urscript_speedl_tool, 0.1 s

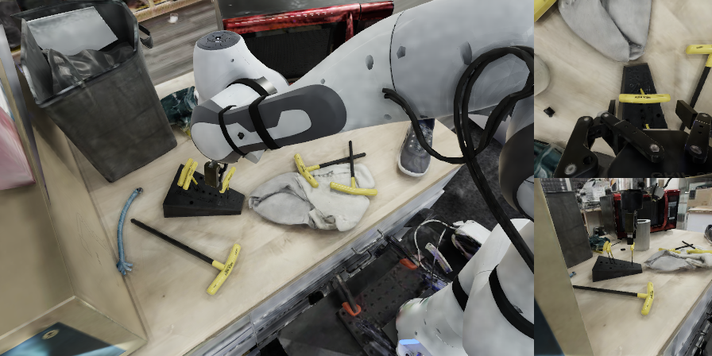R -97 639 437, -5 100 -6, -34 -7 -94, 88. Camera 760, 0 83 56, 100 0 0

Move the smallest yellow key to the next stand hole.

speedl(in_tool([0.000, 0.000, 0.000, 0.00, 0.00, 0.00]), a=5)
rq_move(0)
